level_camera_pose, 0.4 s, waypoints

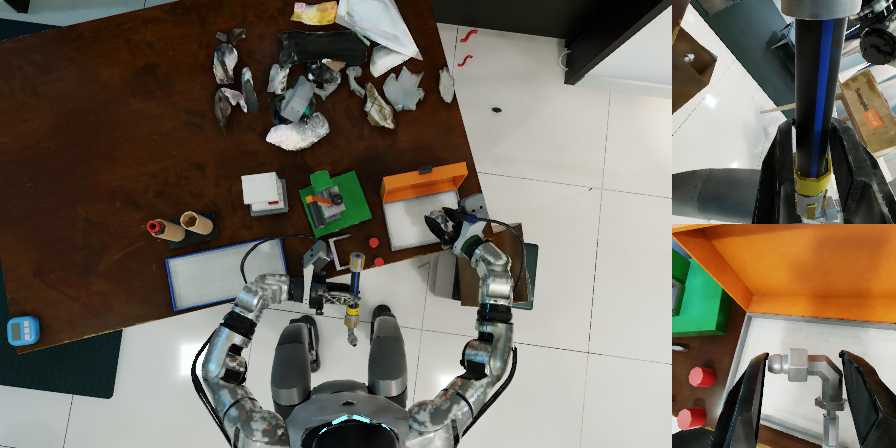R 217 1111 134, -52 56 65, 86 36 37, 43. L 40 1072 -35, 99 7 -8, 2 -84 -54, 17. Camera 1189, 0 99 10, 100 0 0
R554778284448556565586536537043 L510768241599507492502416446017

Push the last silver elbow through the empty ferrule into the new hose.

R552769282436544563576546545000 L510768241599507492502416446000
